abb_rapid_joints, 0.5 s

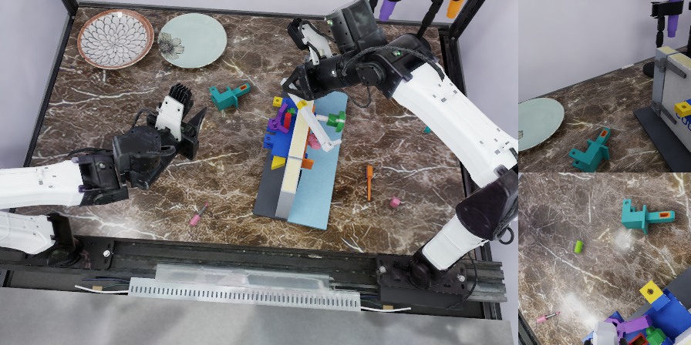R joints 42 98 99 -52 -21 11, 309 -73 273, 23 65 -73, 63 -67 -40, 14. L joints -64 71 39 18 -39 -4, 257 112 248, 89 -42 -19, -44 -90 -8, 28. Camera -156 -26 926, 39 1 -92, 6 -100 2
T_ROB_R: MoveAbsJ [42.4,97.7,98.7,-51.7,-20.6,10.8], vmax, fine, tool0;
T_ROB_R: g_MoveTo 13.6;
T_ROB_L: MoveAbsJ [-64.4,71.0,39.1,18.1,-38.9,-4.0], vmax, fine, tool0;
T_ROB_L: g_MoveTo 28.2;

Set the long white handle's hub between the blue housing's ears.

T_ROB_R: MoveAbsJ [39.7,88.0,85.1,-40.5,-27.1,6.1], vmax, fine, tool0;
T_ROB_R: g_MoveTo 0.0;
T_ROB_L: MoveAbsJ [-67.3,75.5,45.8,12.8,-36.6,13.1], vmax, fine, tool0;
T_ROB_L: g_MoveTo 27.2;
